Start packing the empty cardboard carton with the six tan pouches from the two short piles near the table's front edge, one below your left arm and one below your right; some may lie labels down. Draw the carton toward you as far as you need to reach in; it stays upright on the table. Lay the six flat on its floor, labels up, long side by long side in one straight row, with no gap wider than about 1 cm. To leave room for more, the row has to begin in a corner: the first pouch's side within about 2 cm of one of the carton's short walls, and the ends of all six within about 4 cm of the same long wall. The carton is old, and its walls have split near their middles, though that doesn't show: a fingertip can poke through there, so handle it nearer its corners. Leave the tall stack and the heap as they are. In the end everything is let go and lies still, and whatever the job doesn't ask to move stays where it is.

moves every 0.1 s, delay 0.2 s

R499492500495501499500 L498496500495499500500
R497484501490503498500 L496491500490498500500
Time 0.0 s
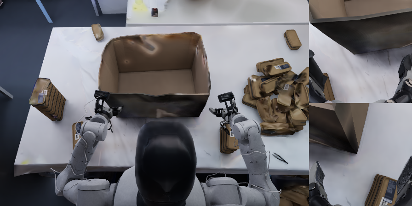C564 R593755373480559578596497527121e627750260 L443748371510558581599501487120e399755271

R497475503489504497500 L493484504489497501500e455436530
R496473504489504496500e522444532 L490482504487496502500
R497472505489504496500e515447534 L485481505486495504500
R501472504488504495500 L487480505485495503500
R497475505490503497500 L486480507486495503500e489425518
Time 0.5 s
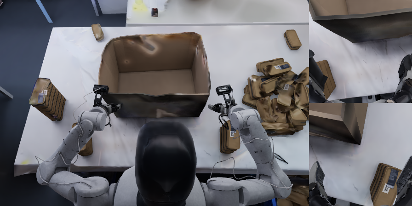C564 R590747373487576564598500521121e633735272 L442744371507576565600498491120e388732282

R495477507492503499500 L486480509487495503500
R500481506492504497500 L486481509487495503500
R501480506492504497500 L488482508486495502500
R500480506491504497500 L487482510485495502500
R500479506491504497500 L486482512484495502500
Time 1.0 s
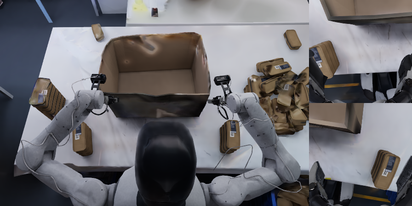C564 R588740374492587549599500516121e632714285 L438737373501591541600499498120e387700292

R499478508488505496500 L484482513485494502500
R498478511486506495500 L484483513485494503500
R499477513486506494500 L485484513485494503500e548445516
R499479513486506495500 L484485514486494503500
R499482514485507495500 L482488516490495504500
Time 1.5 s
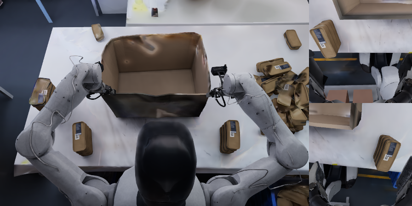C564 R585732377498597526600499510121e621686295 L434731377499600510600500504120e402674300

R499484515485507494500 L483491515493495504500
R501488517490506494500 L485494514495496503500
R504492518495505495500 L484495514496497504500
R502497518497504497500 L482499517500497503491e544504517
R501500519498504496500 L480502521504497504491e516512514
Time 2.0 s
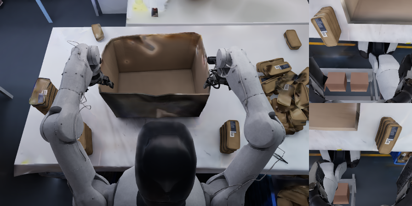C564 R581726384502600503600498503121e592665305 L432729383500600495600500508120e427662308

R501506524503503496482 L484509524508498502478
R501510528507502497482 L491514526512500498483
R495518535513501502463 L492517528515500497471
R492523541518499504473 L492518529518500497479
R493522532515499504476 L494516524516501497480
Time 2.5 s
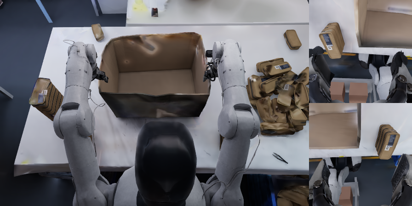C564 R580729398504599514600496498094e576666312 L424733397499599513599500511090e434663311

R493518524511500503490 L495513518512501498490
R496510512506500501495 L498507510506501499495
R499505501 L500502502e493501498
Le494501498
hold
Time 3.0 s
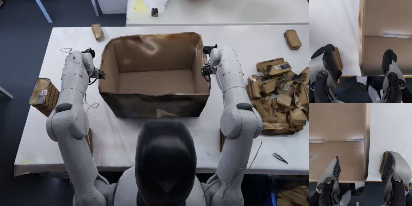C564 R578737409501595531600499499071e578667312 L422738405501595531600496509070e430662309

hold
hold
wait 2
R500512500 L500512501
R500524500 L501524502
R500535498499500501490 L502535500500500500490
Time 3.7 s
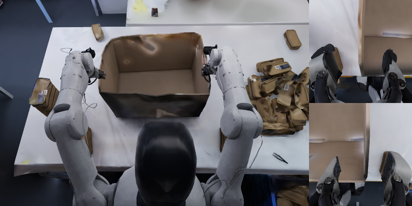C564 R578737410501595532600499499071e579667313 L422739406502595532599495509070e428664310

R500540498499500501490 L502538500500500499490
R500533498499500500478 L501531499499500499478
R499525498499500500483 L501523499499500500483
R499512499499500500460 L502511500500501500460e493506501
R500506498499500500460 L502505500500501500460e493503500
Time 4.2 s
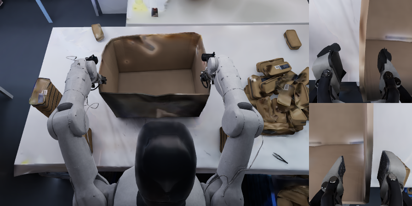C564 R578752410501595532600500498047e581670314 L423754406502595532599495510047e427668312

R500502500500500500466 L502501500500500499465
R497501500500500501485 L501500500500500499484
R496501500500499501490 L501500500500500499490
R496501500500499501490 L501500500500500500490
R497501500500499500490 L501500500500500500490
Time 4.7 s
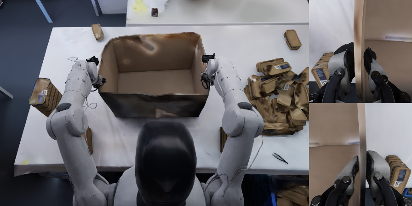C564 R579753409501595531600499497010e582670314 L423756406502595531599495509011e426667311

R497501500
R497501500
R497501500
R497501500
R497501500
R497501500
R497501500
R497501500
R497497495 L501496496
R498494490 L501493491
R498494479 L502493481
R499495472 L503493474
R500494462 L504493464
R501494455 L505493457
R501494451 L505493454e476477460
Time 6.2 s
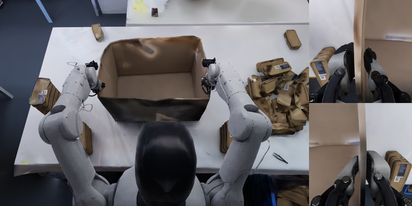C564 R579753398502595531600499498010e587663306 L423755394502595530599495509011e422660304

R501494451 L505493454e473482459
R502495452 L507493455
R502495451 L507493454
R501495452 L506494454
R501495452 L505494455e481493456
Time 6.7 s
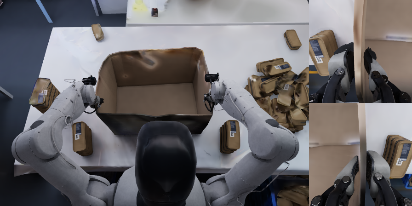C564 R580752373502595531600499498010e597653287 L424755369501595530599496510011e413651285

R501496452 L505494455e480496455
R502496452 L506494455
R502496452 L506494456
R502496452 L506495455
R501499459 L505498463
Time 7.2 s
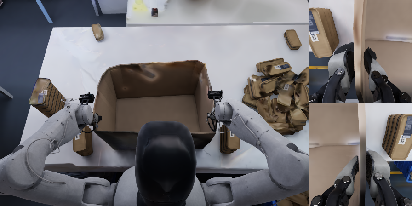C564 R581751348502595530600499498010e605650268 L425754344501596529599496509011e406647265

R500502466 L504500470e494504466
R499504477 L503502480e494505477
R499505484 L503504487
R499503492 L503502495
R499501496 L503500499
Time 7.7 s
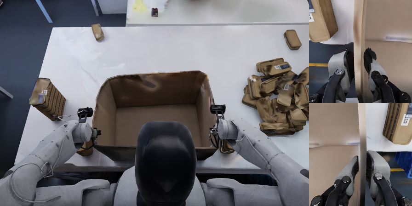C564 R582753333502595532600499498010e609651253 L425755330501595531599496509011e405647251

R499501498 L502500500
R498501498 L502500500
R498500498 L502500500
R498500498 L502500501
R498501499 L502500501
R498501499 L502500501
R498501498499500501540 L502500501500501499540
R498500498499500501540 L502500501500501499540
R500500499500501500537 L500500500500500500537
R502500500500501500517 L499500500500500500517
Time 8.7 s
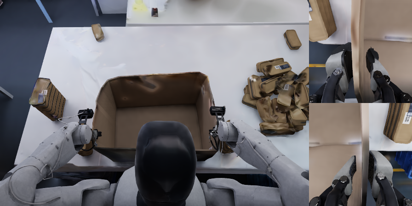C564 R581753332501595531600500499038e609652252 L426755330503595531599494508038e404647250

R501500500500500500505 L499500500500500500506
hold
hold
hold
R501489501 L500490500
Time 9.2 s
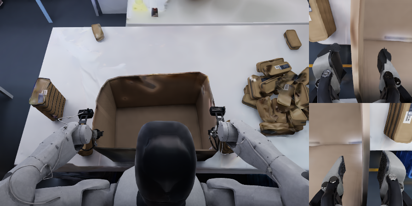C564 R581753332501595531600500498055e609652250 L426755329503595531599494509055e405647249

R501478501 L500481500
R502464503 L494472504
R504457503 L489467505
R514460508502501500505 L478469507502498501507
R523466511502502500505 L470473509502498501507
R533484514501503500519 L461487510501497501517
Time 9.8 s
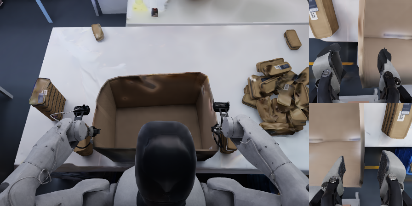C564 R583737332501595531600500498056e608652244 L422743330503595531599494509057e407646244

R539498516501503500516 L455499512501497501514
R541521514500503500521 L457517510500497501519
R541536514500503500513 L459529510500496501513
R535552510500503501518 L466542508500496501518
R530560508500504501512 L472550507500496501512
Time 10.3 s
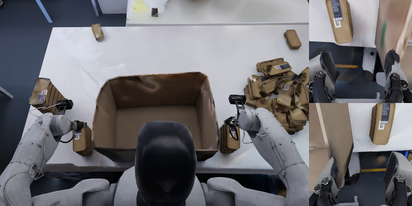C564 R603739340503594533600499494085e613656246 L402745337499594533599497513084e403649246

R525566505499503501516 L478558504499497500517e472523529
R523568504498503501511 L480562504499497500512e471529530
R522565504498503501516 L483560504499496500518
R522562504499503501511 L484556504499496501512
R518551503499503501510 L488544504499498501510
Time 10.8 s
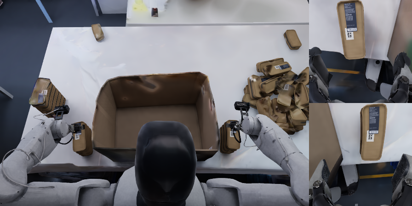C564 R617770345504594535599500489109e623665258 L389772341495594534598499519109e392659259

R514540501499502500505e509518520 L492534502499499500505
R507521500e503508512 L496517502
R501508498 L499506500
hold
hold
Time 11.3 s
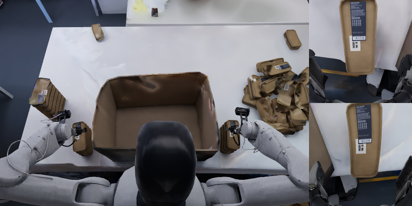C564 R623785346505594534599500486119e629674267 L385785342493594533598500521119e386669266

hold
R500514500
R500526500
R501537498
R501540499499501501500
R501538498499501501495
R500533498499501500495
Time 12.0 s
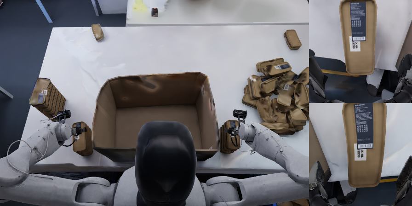C564 R623798346505594535599500486119e632681270 L385785342493594533598500521119e386669266

R500526499499501500494
R499521499
R500511499500500500460
R500504499500500500460
R501500501500500500460
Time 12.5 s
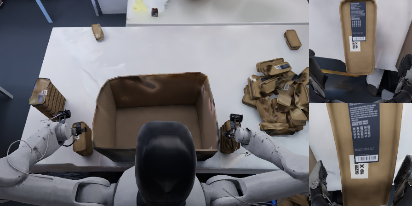C564 R623810346505594534599500485100e635691273 L385785342493594533598500521119e386669266

R500500500500500500471
R500500500500500500472
R500500500500500500473
hold
R500494500
R500487500
R500480501
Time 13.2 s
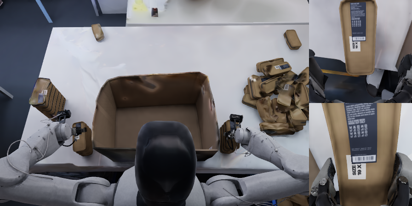C564 R623809346506594534599500485088e635690273 L385785342493594533598500521119e386669266

R500476501
R500478501
R500481502
R500489501
R500495501
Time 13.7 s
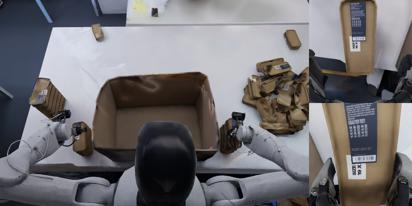C564 R623800346505594534599500485087e633684271 L385785342493594533598500521119e386669266

hold
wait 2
R497490501
R495480502500499500490
R492461506500497500490
R488447507500496500490
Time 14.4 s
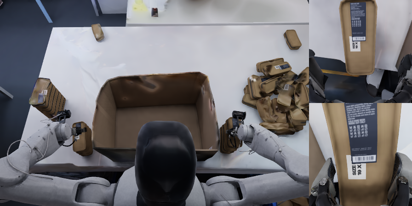C564 R622795346505594534599500485087e631679269 L385785342493594533598500521119e386669266

R487437510502496499490
R486435510502497499490
R486433511502497500490
R485431511502496500490
R484433512502496499490
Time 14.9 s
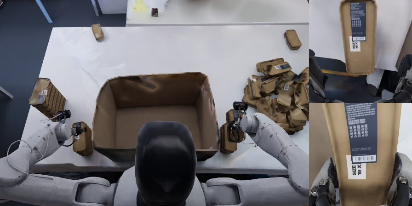C564 R614766349502595532600501491087e623666263 L385785342493594533598500521119e386669266

R481435513502496499490
R474445514502497499490
R469452515502497499490
R460465515501497499490
R455473516501497499490
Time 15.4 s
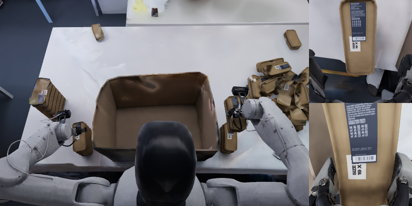C564 R602737354500594534600501497087e615656260 L385785342493594533598500521119e386669266

R446484517500497500490
R441491519500497500490e484494532
R439500519500497499490e484498537
R438505518500497500490
R447515517
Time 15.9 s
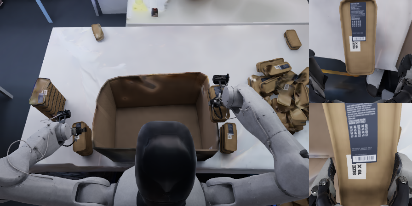C564 R576729363500594535600500501087e606652271 L385785342493594533598500521119e386669266

R456523517499498500490
R469534515
R477541514500498499490e495517537
R489552512e504525537
R494560510
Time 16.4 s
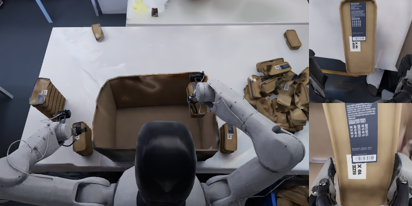C564 R556741372500594535600499504087e598654289 L385785342493594533598500521119e386669266

R501564507
R504563505
R506561504e509536528
R506557505e509538526
R502542503
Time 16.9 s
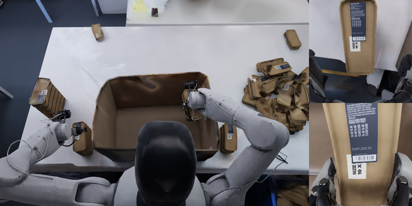C564 R556770377499593535600499505087e599666303 L385785342493594533598500521119e386669266

R501527501
R500511502
R500504501
hold
hold
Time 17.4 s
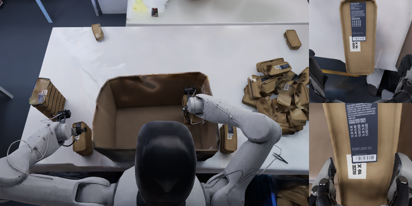C564 R557782377499594534600500504087e599675310 L385785342493594533598500521119e386669266

Re489491500
Re477482500
R503498502e471478498
R503498502e468478498
R502499502e463478497
R503498502e459479496
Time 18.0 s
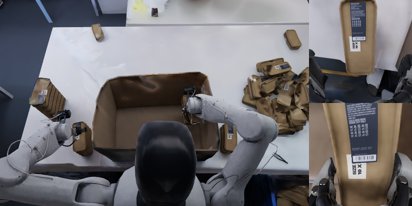C564 R556783377498594534600500505087e592669310 L385785342493594533598500521119e386669266

R503497503e456480495
R503497503e453482495
R503497503e452485494
R503497504e451488494
R502497504
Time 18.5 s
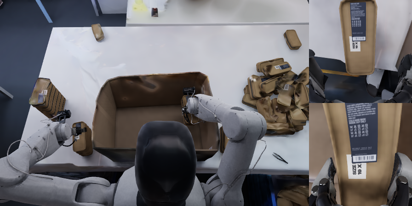C564 R556783377499594533600500505086e578663309 L385785342493594533598500521119e386669266

R502496504
R499496503
R499498502
hold
hold
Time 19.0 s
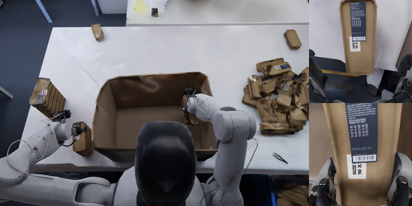C564 R557783378499594534600499505086e569661308 L385785342493594533598500521119e386669266

hold
R499516501
R500534502
R500555500
R500565501
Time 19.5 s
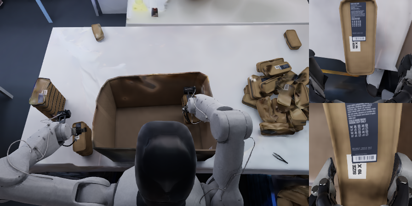C564 R557788379499593536600500504086e567666312 L385785342493594533598500521119e386669266

R500568499
R500567499
R500558499
R500549498
R500537499
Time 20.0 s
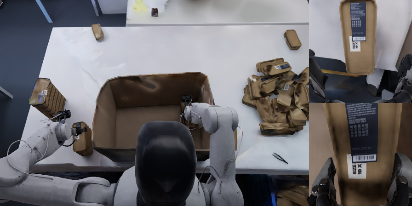C564 R557818381499594535600500504086e566686323 L385785342493594533598500521119e386669266

R499529499
R499519499
R499512498
R499506499499500501514
R499503499499500501510
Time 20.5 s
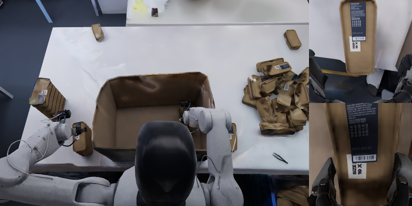C564 R557830381499594535600500504086e566698327 L385785342493594533598500521119e386669266

R500502499500500500507
R500502498
R500502497
R500502498
hold
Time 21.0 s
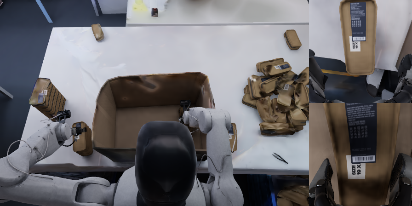C564 R557831381498594535600500504096e566699327 L385785342493594533598500521119e386669266

hold
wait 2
R500492500
R500485499
R500465498
R499451496
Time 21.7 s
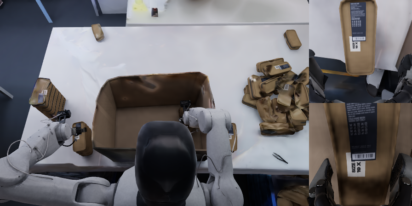C564 R557829380499594534600500504096e566694326 L385785342493594533598500521119e386669266

R499440498
R498438496
R498433496
R497430496
R496427497
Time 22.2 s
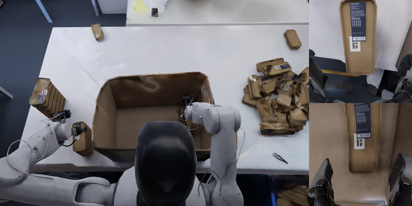C564 R556802377499594533600500504096e566673317 L385785342493594533598500521119e386669266

R495427496
R495427496
R495428496
R496429496
R498431495
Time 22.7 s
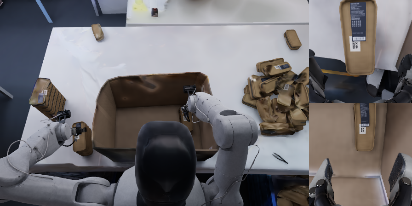C564 R554767374499594533600500504096e568653298 L385785342493594533598500521119e386669266

R506439494
R513445494
R525456491502501500505
R533464490502501500505
R545477485500502501509
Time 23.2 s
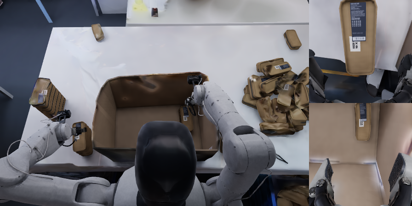C564 R559739369499594534600500505097e571643280 L385785342493594533598500521119e386669266

R552485483500502501506
R560494482500502500510
R563499481501502500507
R559509481500502501510
R553515482500502501507
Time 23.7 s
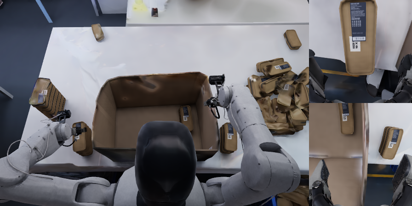C564 R586732361500594534600499503111e582641269 L385785342493594533598500521119e386669266

R546526484500502501506
R540534485
R532546486499502501500
R526554487
R520563487498502501500
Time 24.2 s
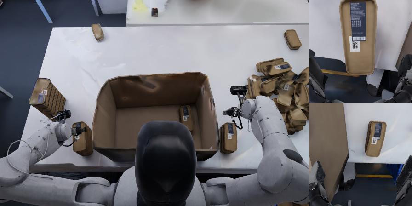C564 R609746354500593536600499501119e593645268 L385785342493594533598500521119e386669266

R516568487
R514569487498502501500
R513567487498502501500
R513564488498502501500
R514561489
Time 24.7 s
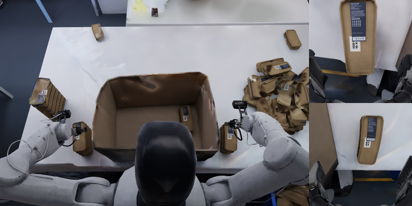C564 R618777349501594535600500498119e604654281 L385785342493594533598500521119e386669266

R510546492499502500500
R506533494
R502516498
R501506499
hold
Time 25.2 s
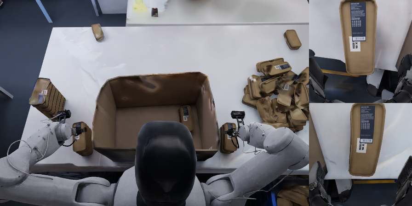C564 R622798345501594534600500496119e612666291 L385785342493594533598500521119e386669266

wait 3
R501512501500503500500
R501525501500506500500
R500536498500507500500
R499540498500506501500
R499538498499504501495
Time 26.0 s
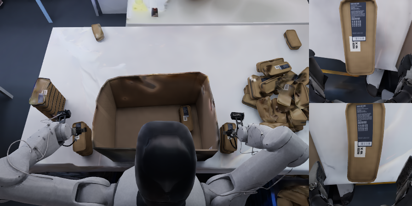C564 R623805347505594535599499489119e615672295 L385785342493594533598500521119e386669266

R500533498499502500495
R499526499499501500494
R499521498
R500511499500500500460
R500504499500500500460
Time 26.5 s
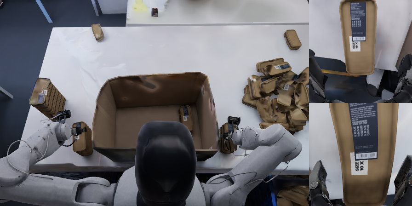C564 R623820346505594534599500485112e618684300 L385785342493594533598500521119e386669266

R500501500500500500460
R497500501500500501472
R498500501500500501473
R498500501500500501473
R498500500
